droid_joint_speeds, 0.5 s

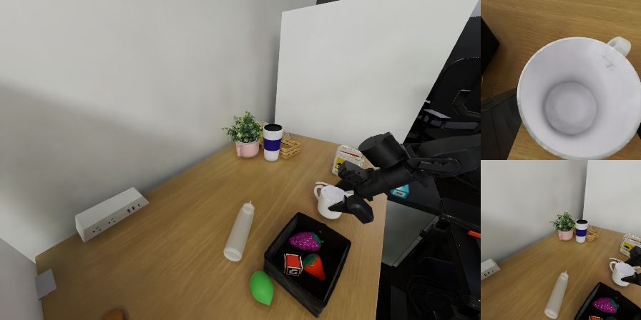R joints 10 114 75 -11 -1 -2, 503 89 269, 63 13 -77, 21 -98 1, 68. Camera 491 538 652, 54 -66 -53, -79 -61 -4

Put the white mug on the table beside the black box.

[0.00, 0.01, -0.01, 0.03, 0.00, 0.00, 0.00]
